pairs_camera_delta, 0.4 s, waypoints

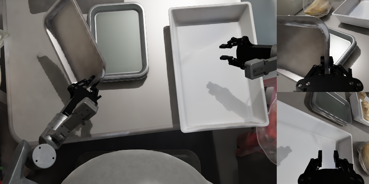R 248 -114 1106, -80 -11 58, -14 -92 -37, 26. L -125 -29 1074, 46 -74 48, 71 64 29, 9. Camera 1200, 0 -20 -98

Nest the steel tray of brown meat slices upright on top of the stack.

R: position x=+0 y=+0 z=+0 grip=+1 | L: position x=+36 y=-19 z=+25 rotation rx=-6.6 ry=-22.1 rz=+8.3 grip=-9
